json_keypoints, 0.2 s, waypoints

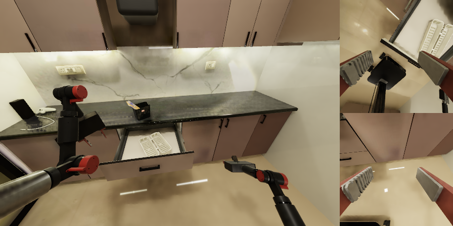R 605 -403 -131, 73 0 -69, 0 -100 1, 70. L 549 425 140, 13 -7 -99, 69 -71 14, 70. Base. Camera 100 1 579, 86 3 -51, 2 -100 -2
{"right": {"points": [517.6, -403.0, -48.7, 604.7, -358.4, -131.4, 604.9, -448.4, -130.8]}, "left": {"points": [534.3, 433.5, 258.9, 580.4, 392.9, 146.4, 518.5, 457.1, 133.9]}, "base": [0.0, 0.0, 0.000]}

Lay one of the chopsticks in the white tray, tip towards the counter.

{"right": {"points": [517.6, -403.0, -48.8, 604.6, -358.3, -131.7, 604.9, -448.3, -131.0]}, "left": {"points": [534.2, 433.3, 258.9, 580.4, 393.0, 146.4, 518.5, 457.1, 134.0]}, "base": [9.8, -0.7, -0.015]}
